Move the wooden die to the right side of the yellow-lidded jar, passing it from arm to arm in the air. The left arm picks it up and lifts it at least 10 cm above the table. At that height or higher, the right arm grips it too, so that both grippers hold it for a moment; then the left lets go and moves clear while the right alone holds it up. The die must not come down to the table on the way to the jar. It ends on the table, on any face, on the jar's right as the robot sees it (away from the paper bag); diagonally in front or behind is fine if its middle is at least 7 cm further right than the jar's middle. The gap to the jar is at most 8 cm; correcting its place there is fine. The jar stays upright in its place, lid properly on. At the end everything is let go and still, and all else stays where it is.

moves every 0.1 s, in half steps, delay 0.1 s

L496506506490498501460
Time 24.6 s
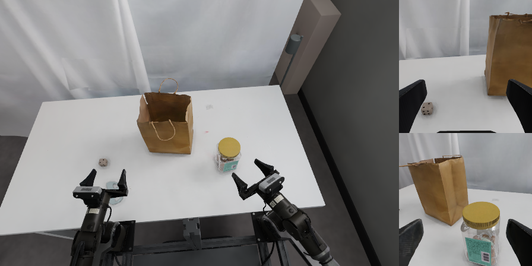C558 R533671322445512583584513553100 L413672319498515599600503502100

L491512513478494503460
L484520523466490502470
L480518527462488503489
L478522531458488503500
L476524534456490503500
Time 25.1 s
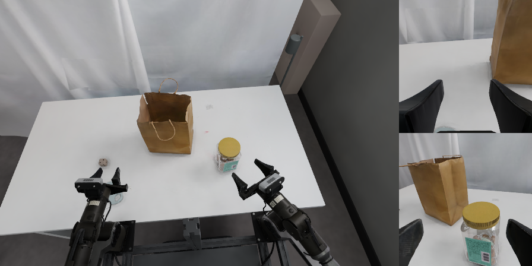C558 R533671322445512583584513553100 L410677323492538592600505507057

L471526536456490503500
L469528538456490501500
L467532538454492499500
L467534540454494499500
L465538542454496497500
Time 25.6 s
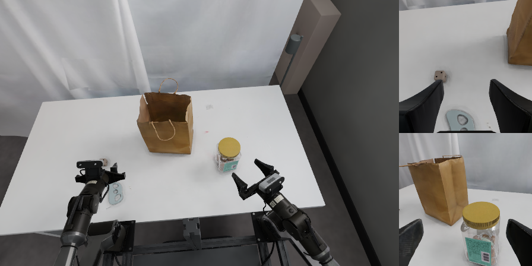C558 R533671322445512583584513553100 L403685331485566574599511511056

L463540542454496495500
L459542541454496495500
L459544541454498495500
L457546541454498493500
L455550541453500491500
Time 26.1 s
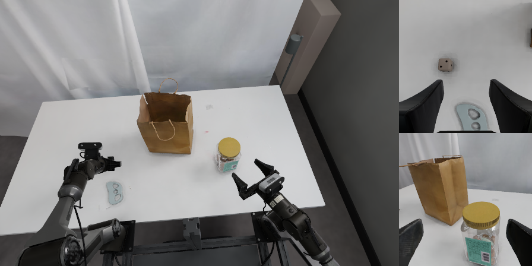C558 R533671322445512583584513553100 L395696340486587546599511510056

L453550541455502489500
L453548539455502489500
L470534526468502492500
L475528520473502490500
L473528516474502492500
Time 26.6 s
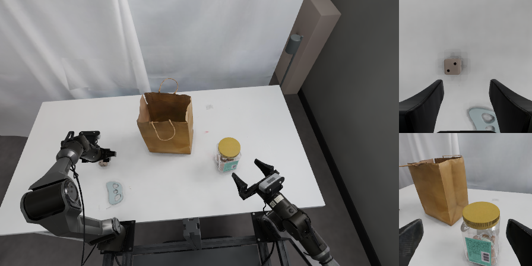C558 R533671322445512583584513553100 L387705347492597521600507507056

L471526518474502492500
L479522515478502493500
L481516511482502495500
L483514507484502495500
L486512505486502497500
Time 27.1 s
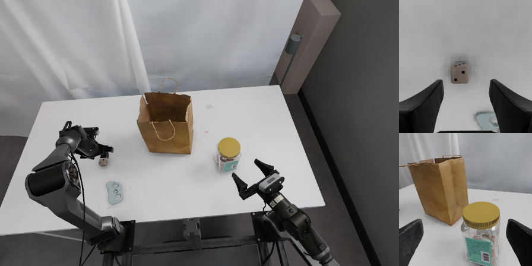C558 R533671322445512583584513553100 L382710351496600508600503506056

L486512503486502497500
L488510505486502497500
L488510505486502497500
L488510503488502497500
L492506501492502497500
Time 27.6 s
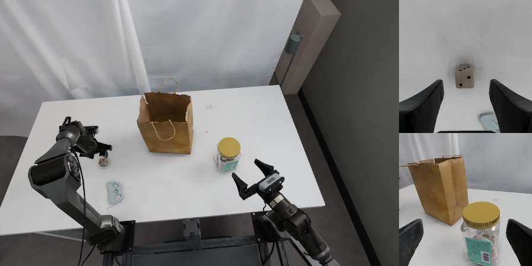C558 R533671322445512583584513553100 L379712353498600501600502505056

L494502498
hold
hold
hold
hold
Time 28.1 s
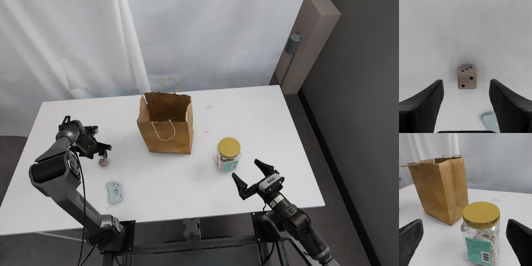C558 R533671322445512583584513553100 L379713352499600499600501505056

hold
hold
hold
hold
L502516496500498500500
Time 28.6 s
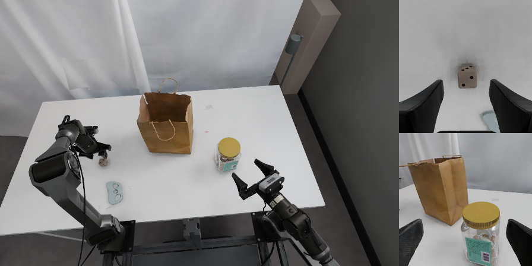C558 R533671322445512583584513553100 L379713352499600498600501504056

L503530492500496500500
L503538490
L503530492
L500526496502496500500
L500524498
L500526498
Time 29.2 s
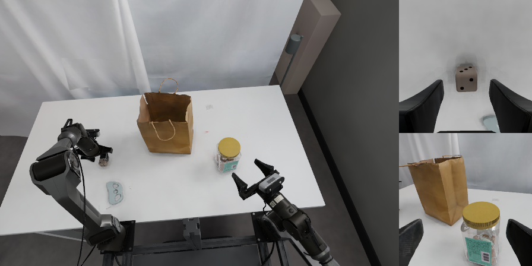C558 R533671322445512583584513553100 L379718351499600498600501505056

L502526498
L502526498
L502524498500496500500
L502520498
L502516498
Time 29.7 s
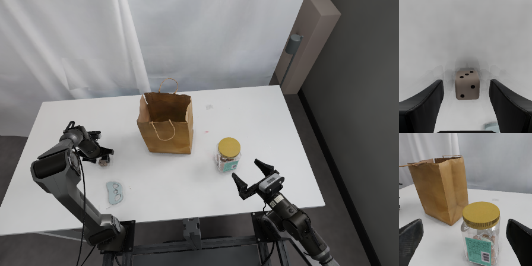C558 R533671322445512583584513553100 L379721351499600497600501505056

L502512498502496502460
L502510496502496502460
L502508496502496500460
L502506498500498500472
L502506498500498500472
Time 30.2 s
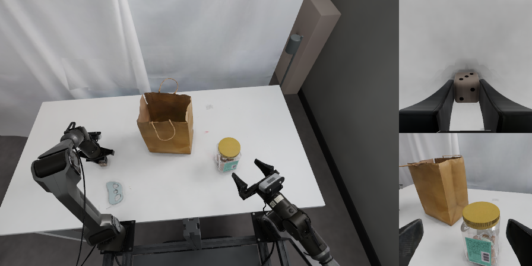C558 R533671322445512583584513553100 L379722351499600497600501506029

L502506496500498500472
L502506496
L502506496
L502506498
L502504498
L502504498
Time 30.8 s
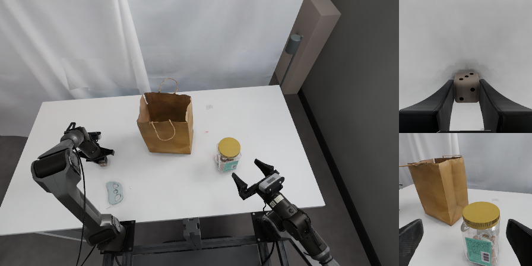C558 R533671322445512583584513553100 L379722351499600498600501507029

L502504498
L500504498
L500504498
L500504498
L502504498
L502504498
L502504498
L500504498
R498504502490502505500 L500484498
R498506506479504509500 L502464498
R495510508467506514495 L513442493502500498490
R493510510461508517495 L521418489506498496490
R491510509456508521494 L537412484509496493490
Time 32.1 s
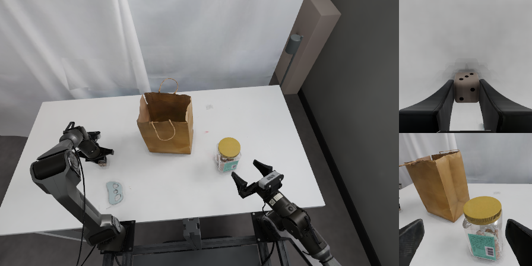C558 R532673323446521582583525549096 L379717350499600499600501508029

R491512509456510521500 L554420480511496491490
R489510507456510521500 L568432475511496487490
R487512507454510521500 L576438473513498487490
R485510507454510523495 L580446473513498485490
R484510505454512523495 L582450471513498485490
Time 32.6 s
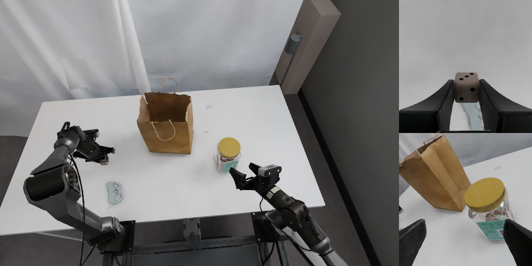C558 R530676325447537576580550532090 L390705344505600507599494512029

R484510505456512521494 L584456472515498485490
R482510503456512521500 L586460472515500485490
R480510501456512521500 L586464474515500483490
R478510501454514521500 L586468476517500483490
R476510498454514521495 L586470478519500483490
